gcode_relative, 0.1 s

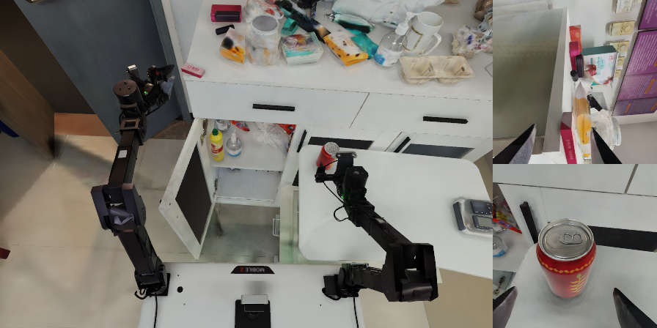R 389 -291 97, 90 3 -44, 3 -100 0, 88. L 581 269 332, 89 -46 -1, -7 -15 99, 47. Camera -107 41 949, 50 -2 -87, 0 -100 2

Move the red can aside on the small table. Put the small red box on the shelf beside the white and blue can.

T1 G91 G1 X11.6 Y-0.1 Z-5.3
T2 G91 G1 X6.4 Y-7.1 Z-0.4 A-1.6 B0.9 C0.3 S42.3
